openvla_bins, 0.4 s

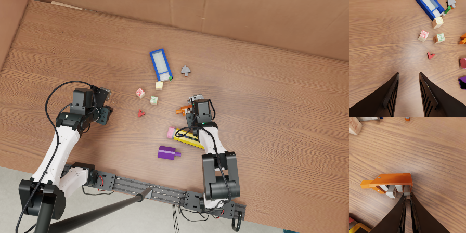R 93 -11 1185, -9 -25 96, 98 -21 4, 9. L -275 -29 1080, 24 -19 95, 93 33 -17, 37. Camera 1172, 0 -24 -97

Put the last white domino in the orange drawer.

129 128 128 128 129 130 53 128 128 128 128 128 128 99
